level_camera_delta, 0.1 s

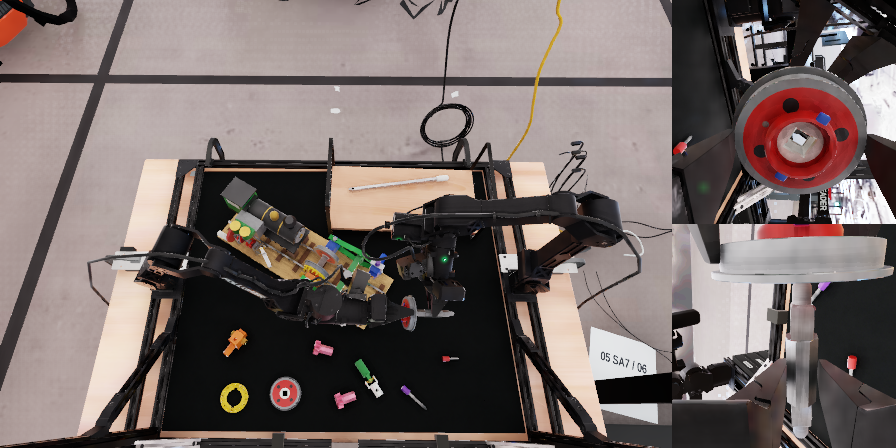R 197 859 189, -8 61 -79, -11 78 61, 16. L 134 854 182, 99 14 1, 14 -98 -14, 68. Camera 1043, -1 91 41, 100 1 0

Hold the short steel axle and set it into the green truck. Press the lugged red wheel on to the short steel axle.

R500500500500500500484 L505501500500500499488
